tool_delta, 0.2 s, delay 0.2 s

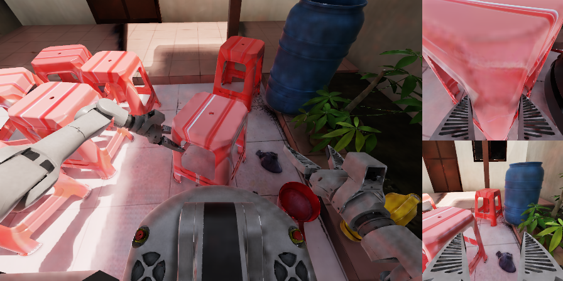R 292 413 309, 0 33 94, 100 2 -1, 119. L -146 639 522, 69 71 18, 24 0 -97, 100. Base. Head 0 50. Camera 881, 0 77 64, 100 0 0

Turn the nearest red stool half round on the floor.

R500500500 L507504496503500497459 B500500500
